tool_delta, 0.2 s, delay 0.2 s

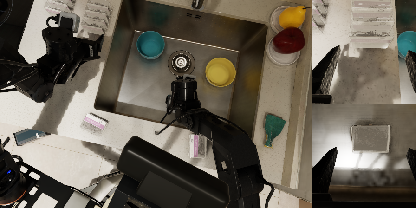R 98 828 147, 8 91 40, 98 0 -19, 89. L -203 628 308, 17 56 81, 98 0 -21, 83. Camera 903, 0 99 16, 100 0 0

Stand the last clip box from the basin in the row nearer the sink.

R501500500500500500501 L506501478500500499501
